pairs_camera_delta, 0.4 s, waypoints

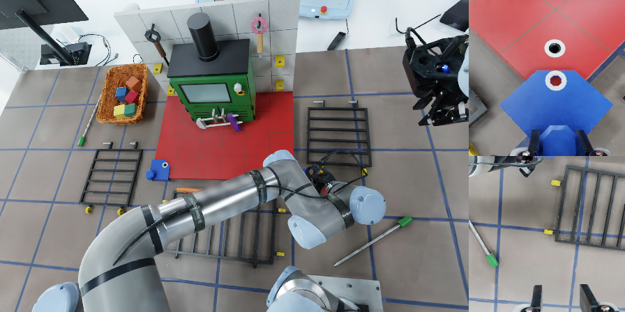R 394 -89 522, 16 38 91, -4 -92 39, 35. L 225 101 825, -17 0 99, 74 -66 13, 35. Camera 895, -16 -38 -91

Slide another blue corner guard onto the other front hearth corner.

R: position x=+0 y=+1 z=+0 rotation rx=+0.1 ry=+0.0 rz=+0.0 grip=+1 | L: position x=-12 y=-13 z=+6 grip=-35
